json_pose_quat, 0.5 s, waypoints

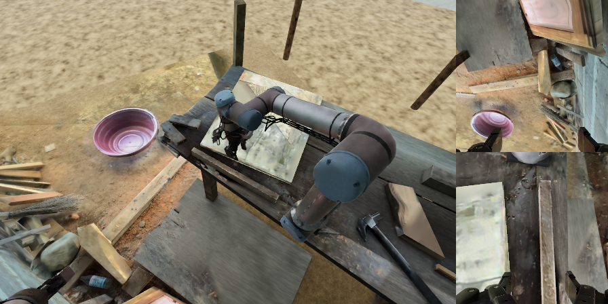R 397 -312 185, -26 -3 -96, -15 99 1, 66. L 372 433 433, 50 -4 -86, 5 100 -1, 87. Camera 15 168 1102, 38 -41 -83, -73 -69 0
{"right": {"position": [0.397, -0.312, 0.185], "rotation": [0.133, 0.076, -0.988, 0.006], "gripper": 0.066}, "left": {"position": [0.372, 0.433, 0.433], "rotation": [0.261, 0.021, 0.965, -0.013], "gripper": 0.087}}

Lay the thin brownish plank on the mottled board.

{"right": {"position": [0.402, -0.278, 0.129], "rotation": [0.157, 0.084, -0.984, 0.010]}}
